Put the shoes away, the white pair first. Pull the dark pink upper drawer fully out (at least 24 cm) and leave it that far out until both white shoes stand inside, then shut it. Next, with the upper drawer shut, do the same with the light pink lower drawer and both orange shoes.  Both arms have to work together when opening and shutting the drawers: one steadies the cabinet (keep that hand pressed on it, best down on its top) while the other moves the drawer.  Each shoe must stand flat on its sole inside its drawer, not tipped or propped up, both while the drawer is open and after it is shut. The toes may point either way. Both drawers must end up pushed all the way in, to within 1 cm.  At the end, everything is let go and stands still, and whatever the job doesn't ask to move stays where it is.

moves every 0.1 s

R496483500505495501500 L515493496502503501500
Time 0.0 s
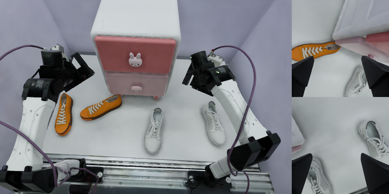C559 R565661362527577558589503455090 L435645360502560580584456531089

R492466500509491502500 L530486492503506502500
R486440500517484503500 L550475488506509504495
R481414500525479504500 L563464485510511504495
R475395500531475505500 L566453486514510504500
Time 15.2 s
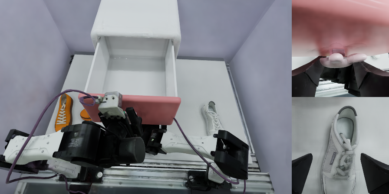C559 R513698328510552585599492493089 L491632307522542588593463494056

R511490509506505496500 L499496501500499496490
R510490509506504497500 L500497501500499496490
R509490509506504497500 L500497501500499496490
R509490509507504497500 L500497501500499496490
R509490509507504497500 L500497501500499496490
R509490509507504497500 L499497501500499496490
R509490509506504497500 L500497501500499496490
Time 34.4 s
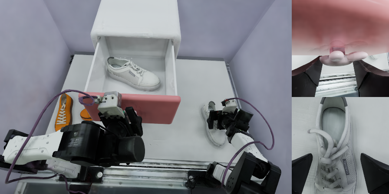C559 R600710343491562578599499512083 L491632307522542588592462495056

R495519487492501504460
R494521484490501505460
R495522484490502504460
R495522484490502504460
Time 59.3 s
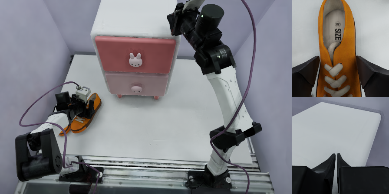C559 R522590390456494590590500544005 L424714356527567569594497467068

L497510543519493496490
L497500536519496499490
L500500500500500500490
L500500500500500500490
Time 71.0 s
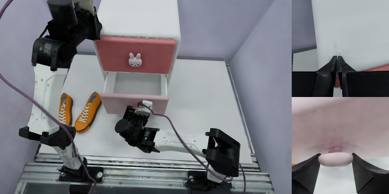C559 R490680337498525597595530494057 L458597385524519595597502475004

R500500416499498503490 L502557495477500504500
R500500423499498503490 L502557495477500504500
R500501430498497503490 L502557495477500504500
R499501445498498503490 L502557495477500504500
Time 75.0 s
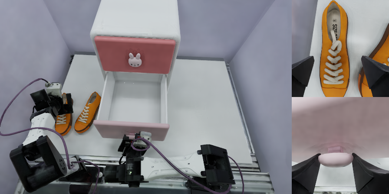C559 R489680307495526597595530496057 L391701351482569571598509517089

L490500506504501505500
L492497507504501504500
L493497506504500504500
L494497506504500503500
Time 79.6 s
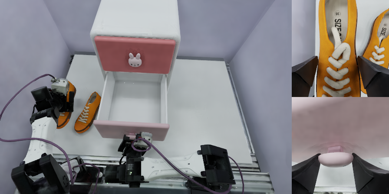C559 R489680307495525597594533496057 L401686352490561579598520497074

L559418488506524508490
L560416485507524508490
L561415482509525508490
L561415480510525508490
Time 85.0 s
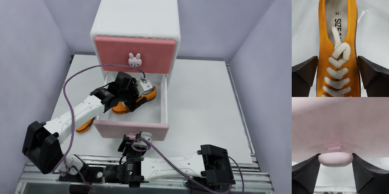C559 R489680307495525597595532496057 L493681356556568548550519416074

L513523513504522493490
L512525504504517494490
L509524494501511496490
L505522489497508498490
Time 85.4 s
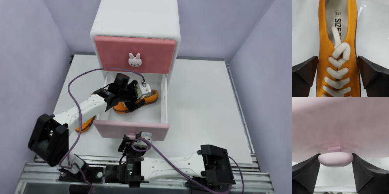C559 R489680307495525597595532496057 L494690359564566540538519409074

L503511492498505498490
L504504496499505497490
L503503496499504497515
L503503496499504498515
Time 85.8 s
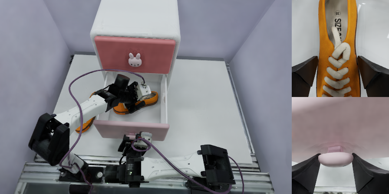C559 R489680307495525597595532496057 L495692358565566538536518408080

L503503497499503498514
L500505495498503499500
L499507493497502499500
L499508492496502500500
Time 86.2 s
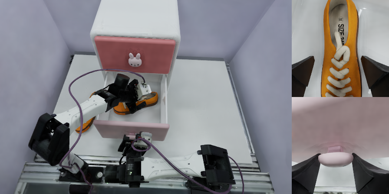C559 R489680307495525597595532496057 L495690359566564540535520409088

L499509492496502500500
L498493488495502500500
L498477485495502500500
L487457477496499499500
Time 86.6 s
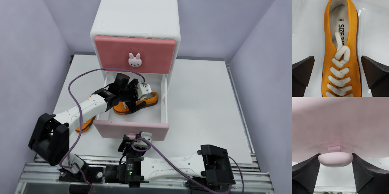C559 R489680307495525597595532496057 L495690359566564539535519409088

L477440471498495498500
L460432467499490496500
L447432469498484496500
L434444477494479496500
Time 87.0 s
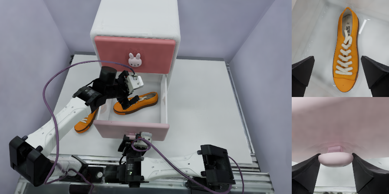C559 R489680307495525597595532496057 L486663354567555550544525414088

L427456483491476496500
L420473488488473495500
L417485490486472495500
L416502492483472494500
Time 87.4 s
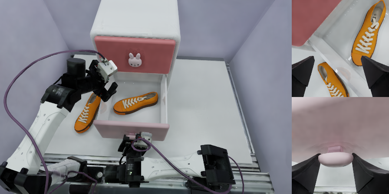C559 R489680307495525597595532496057 L460649356551552568569522431088

L419512494482474494500
L428535496480477494500
L438553498478480494500
L455574500476484494500
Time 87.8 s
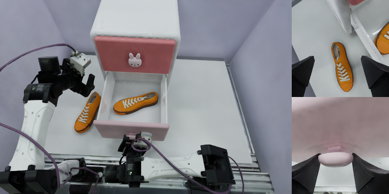C559 R489680307495525597595532496057 L436651359533556576585517450088

L466593500473486493500
L478602500473487494500
L483598502475487495500
L489586502479488497500
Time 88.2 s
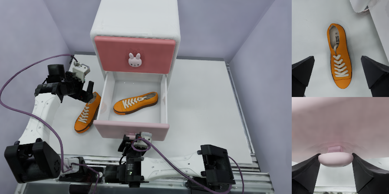C559 R489680307495525597595532496057 L427681361526574562592502460088

L493576500482488498500
L496559498486490499500
L500547495489492499500
L501532494492494499500
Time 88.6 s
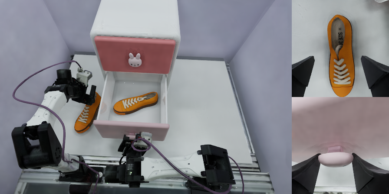C559 R489680307495525597595532496057 L424696363520580556595499468088

L503523492493496498500
L504518490493497498500
L504517488493498497500
L505517487492499497500
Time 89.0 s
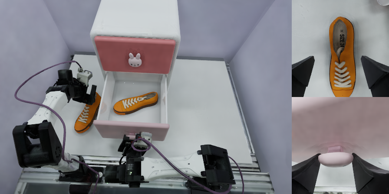C559 R489680307495525597595532496057 L424697364518580557595500470088

L505518486492499497500
L505518486492499497500
L505518486492499497500
L505518486492499497500
L505518485492499497500
L505518485492499497500
L505516486492499497500
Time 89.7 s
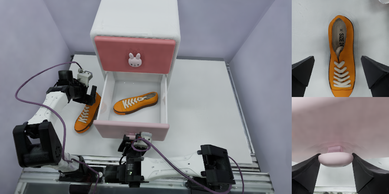C559 R489680307495525597595532496057 L424698364518581556595499470088

L504514488493499498500
L504513489493499498500
L504513489493499498500
L504513489494499498500
L504512489494499498500
L504511489494500498500
L504511489494500498500
L504511489494500498500
L504511489494500498500
L504511489494500498500
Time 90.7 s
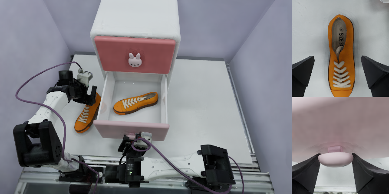C559 R489680307495525597595532496057 L424698364518581556596499470088

L504511489494500498500
L504510490495500498500
L504507492496500498500
L503503495
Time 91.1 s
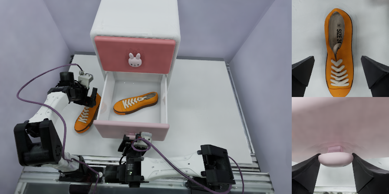C559 R489680307495525597595532496057 L424701361519583553596497471088

L502500497
L502500498
L502500498
L502512498
L503525498500500499500
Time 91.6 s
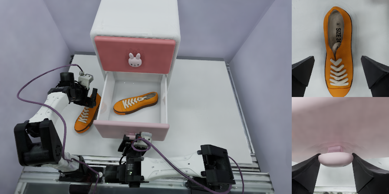C559 R489680307495525597595532496057 L424703360519584551596496471088

L503535499501499500500
L503537504504499500500
L501526511507499501500
L498517515509499501500
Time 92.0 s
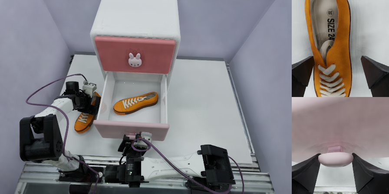C559 R489680307495525597595532496057 L426715356520586547596493471088

L497505517509499501500
L498500514507499501500
L498499514507500501460
L498499514507501501460
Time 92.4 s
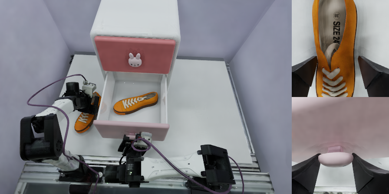C559 R489680307495525597595532496057 L425717358517585550596496474072

L500500512506502500460
L502499509505502499460
L502499509505502499460
L502499509505502499460
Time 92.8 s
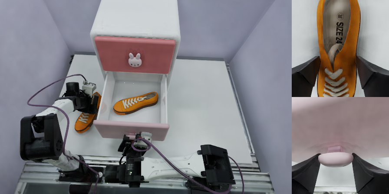C559 R489680307495525597595532496057 L425717358517585551596496474067

L500482509505502500490
L499465508505503500490
L496439504507505502490
L493414500510507504490
L494393498516510507490
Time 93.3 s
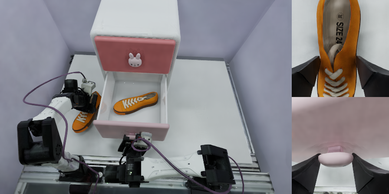C559 R489680307495525597595532496057 L425707356517585549596497471067

L494384495519512508490
L499389487518513508490
L505397481515514508490
L514403477514515508490
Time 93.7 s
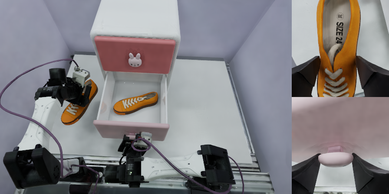C559 R489680307495525597595532496057 L424678353517579559592508463067

L521404475515517507490
L533406475516520506490
L542408475517523505490
L555417477516526503490
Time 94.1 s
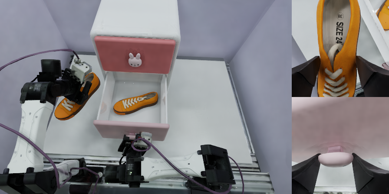C559 R489680307495525597595532496057 L434655347524573563584517448067

L563426478515529502490
L571440482513529500490
L573450487511528498490
L565463495508523497490
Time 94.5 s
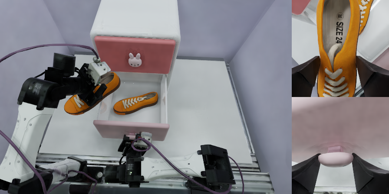C559 R489680307495525597595532496057 L457641340545569556563521425067

L556470502507517496490
L540473505507510496490
L530473505509506495490
L516471506510502495490
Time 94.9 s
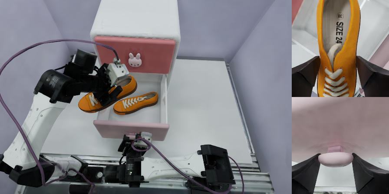C559 R489680307495525597595532496057 L471641339552571546551517416067

L507471506511500495490
L502470508511499495490
L501471508511499495490
L501471508511499495490
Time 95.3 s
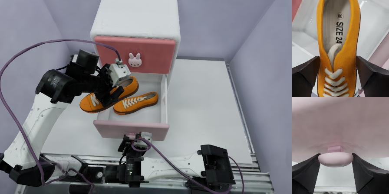C559 R489680307495525597595532496057 L472641338553571546550517415067

L501472508511499495490
L501472508511499495490
L501472508511499495490
L501472508511499495490
L501472508511499495490
L502474507510499495490
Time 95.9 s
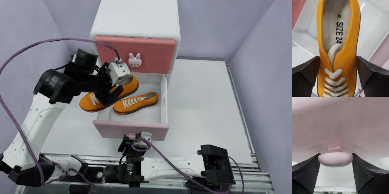C559 R489680307495525597595532496057 L472638339554569548551519416067

L502479506509499496490
L501486504506500497490
L500490502505500498490
L500491502504500498490
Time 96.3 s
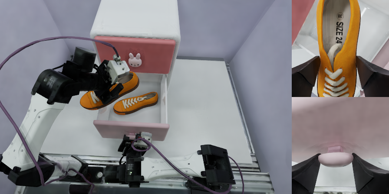C559 R489680307495525597595532496057 L472636340555567550551520417067

L501491501504500498490
L500491501504500498490
L501491501504500498490
L500491502504500498490
L501491501504500498490
L500491501504500498490
L501491501504500498490
L500491502504500498490
L500490501504500498490
L500491502504500498490
L509479491507505500490
L517468481511510502490
L536464479512513504490
L550471482510515506490
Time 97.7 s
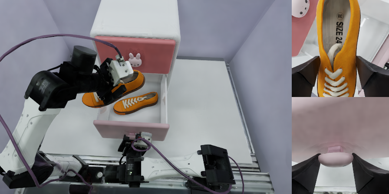C559 R489680307495525597595532496057 L477627336560561552546527415067

L556498500503509507490
L557521516498503506490
L544544527491495503490
L535550533489490498490
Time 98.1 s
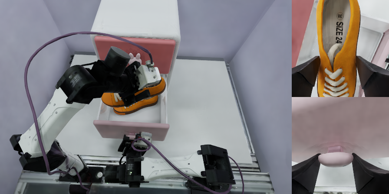C559 R489680307495525597595532496057 L498631335561566544534528410067

L517557531486487494490
L503563528484485492490
L494564522483488493490
L491559512485492494490
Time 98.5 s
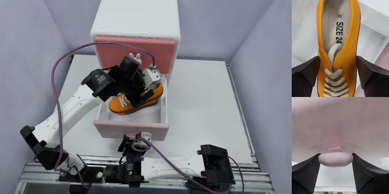C559 R489680307495525597595532496057 L498655343553575539547511413067

L496549499487500495490
L502547491488507497490
L504545482488512498490
L505547477488516500490
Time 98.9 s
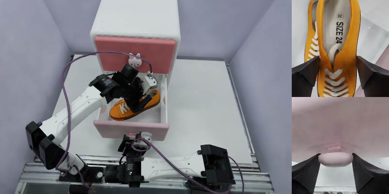C559 R489680307495525597595532496057 L497670341554580527546500411067

L505549474489519502490
L505550473490520503490
L505550478492517502490
L505549481493513501490
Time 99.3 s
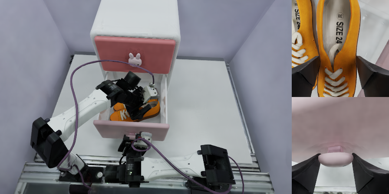C559 R489680307495525597595532496057 L497683337554583514534494406067

L501542483494509501490
L499534483494507501490
L499522486495506501490
L500515487495505500490
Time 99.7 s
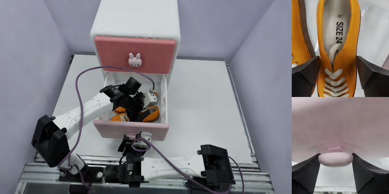C559 R489680307495525597595532496057 L497690335553584511532492406067

L500511488495505500515
L500511487495505500515
L499512486495505500514
L498513486495505501500
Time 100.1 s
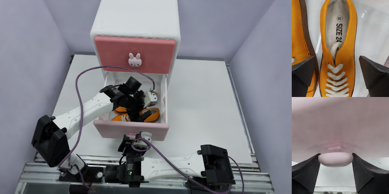C559 R489680307495525597595532496057 L498689336555583512531493405081

L496514485494504502500
L495514484494504503500
L494515484493504503500
L494499486493504503500
L494483489493504503500
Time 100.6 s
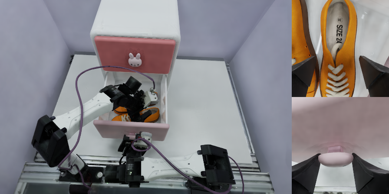C559 R489680307495525597595532496057 L498689336555582512531493405081

L492465495496501501500
L488455500499498499500
L478451498501493498500
L468445498503488497500
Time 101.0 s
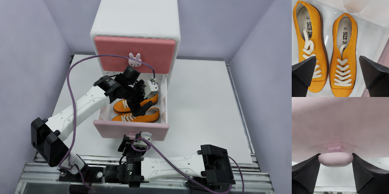C559 R489680307495525597595532496057 L499672341560578519533498406081

L461433497507484494500
L458425497511481492500
L457425498512479491460
L458430501511478491460
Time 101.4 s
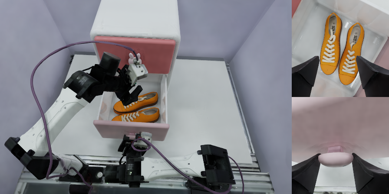C559 R489680307495525597595532496057 L490644344565563543549509413056

L460435507510477491460
L462438511510477490464
L463440515511476489469
L463438517512476488485
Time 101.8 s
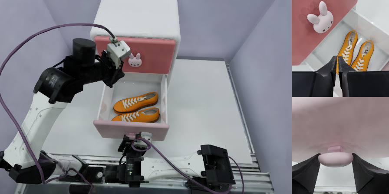C559 R489680307495525597595532496057 L482623348562546563566514426004

L464435523514476487500
L464432530516476485500
L467439545515476485500
L470450558513477485500
